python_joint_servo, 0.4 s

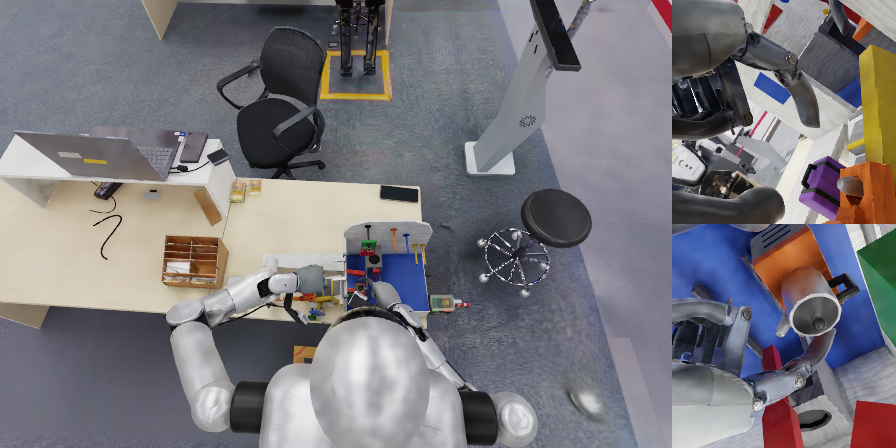R joints -6 -2 35 -92 43 9 18, 356 -15 129, 3 61 -79, 99 6 8, 69, tips 51 102 119, 45 189 112, 15 109 55, -1 115 59, -24 114 57. L joints -55 36 -81 -89 -74 0 -24, 387 140 134, 55 -3 -83, -1 100 -5, 45, tips 43 -116 99, 45 -159 130, 17 -105 64, 1 -110 63, -23 -110 63. Camera -19 39 1316, 47 3 -88, 4 -100 -1
right.servo_j([-0.101, -0.027, 0.619, -1.600, 0.745, 0.150, 0.319])
right.gripper.move(0.069)
right.move_thumb(0.051, 0.102, 0.119)
right.move_index(0.045, 0.189, 0.112)
right.move_middle(0.015, 0.109, 0.055)
right.move_ring(-0.001, 0.115, 0.059)
right.move_little(-0.024, 0.114, 0.057)
left.servo_j([-0.956, 0.637, -1.417, -1.552, -1.286, 0.006, -0.418])
left.gripper.move(0.045)
left.move_thumb(0.043, -0.116, 0.099)
left.move_index(0.045, -0.159, 0.130)
left.move_middle(0.017, -0.105, 0.064)
left.move_ring(0.001, -0.110, 0.063)
left.move_little(-0.023, -0.110, 0.063)

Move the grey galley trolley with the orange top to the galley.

right.servo_j([-0.106, -0.027, 0.618, -1.558, 0.748, 0.124, 0.294])
right.gripper.move(0.075)
right.move_thumb(0.051, 0.102, 0.118)
right.move_index(0.045, 0.188, 0.112)
left.gripper.move(0.049)
left.move_thumb(0.043, -0.116, 0.098)
left.move_index(0.045, -0.158, 0.130)
